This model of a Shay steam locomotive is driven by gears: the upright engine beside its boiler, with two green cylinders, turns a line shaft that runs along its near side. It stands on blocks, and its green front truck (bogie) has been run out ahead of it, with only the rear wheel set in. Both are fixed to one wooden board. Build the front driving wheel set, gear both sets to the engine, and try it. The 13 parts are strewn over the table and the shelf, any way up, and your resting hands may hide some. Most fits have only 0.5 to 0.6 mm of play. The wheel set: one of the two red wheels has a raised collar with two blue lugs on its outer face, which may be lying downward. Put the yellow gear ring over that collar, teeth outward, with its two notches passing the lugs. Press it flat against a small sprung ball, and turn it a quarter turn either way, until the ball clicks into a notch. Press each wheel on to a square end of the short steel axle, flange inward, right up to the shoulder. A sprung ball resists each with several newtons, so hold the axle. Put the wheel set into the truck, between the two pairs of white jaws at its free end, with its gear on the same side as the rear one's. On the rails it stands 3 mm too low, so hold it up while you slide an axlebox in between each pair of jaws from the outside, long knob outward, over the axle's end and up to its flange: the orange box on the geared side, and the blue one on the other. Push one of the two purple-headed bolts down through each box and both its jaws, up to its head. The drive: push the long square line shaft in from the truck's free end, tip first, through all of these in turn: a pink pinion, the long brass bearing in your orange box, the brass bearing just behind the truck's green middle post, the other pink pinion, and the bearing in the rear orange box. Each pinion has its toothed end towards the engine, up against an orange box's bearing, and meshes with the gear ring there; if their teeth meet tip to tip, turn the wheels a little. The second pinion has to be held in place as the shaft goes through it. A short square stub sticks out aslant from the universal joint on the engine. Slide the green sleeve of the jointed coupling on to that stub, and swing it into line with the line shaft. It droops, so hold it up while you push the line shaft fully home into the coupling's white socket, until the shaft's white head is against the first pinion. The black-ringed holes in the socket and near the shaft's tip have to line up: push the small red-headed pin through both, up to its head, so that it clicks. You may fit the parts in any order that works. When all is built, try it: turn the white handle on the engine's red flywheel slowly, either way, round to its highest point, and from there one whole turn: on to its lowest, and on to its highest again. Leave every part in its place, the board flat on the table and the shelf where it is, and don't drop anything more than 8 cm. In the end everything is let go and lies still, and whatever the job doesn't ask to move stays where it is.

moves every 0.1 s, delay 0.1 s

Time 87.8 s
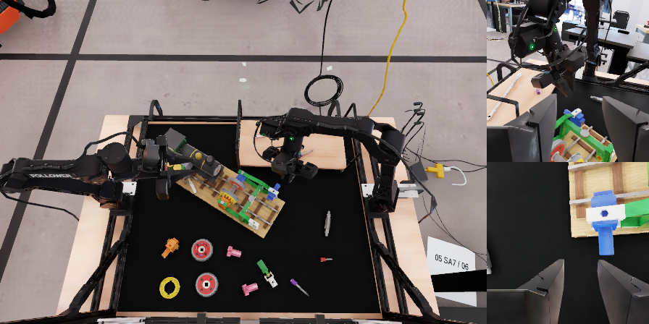C566 R535735337493588453419523554024 L466689333598514512514489402032

R510491497 L514496504500498504500
R511491496501502501500 L514495505500498504500
R509491496 L512495504499499503500
R509491496501501501500 L512499504499499503500
